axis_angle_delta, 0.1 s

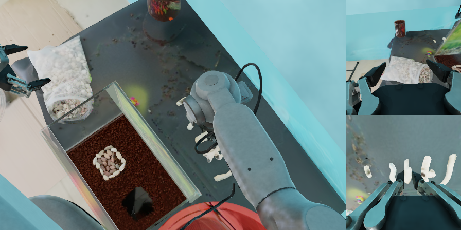R 443 -69 17, 0 0 -100, -33 -94 0, 21. L 299 335 137, 79 -20 -58, -25 -97 0, 100. Camera 145 -198 1096, 25 20 -95, 63 -78 0

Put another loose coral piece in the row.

right position: -0.2 -0.1 -0.3; rotation: -0.22 0.56 0.79 0.2; gripper: 0.0
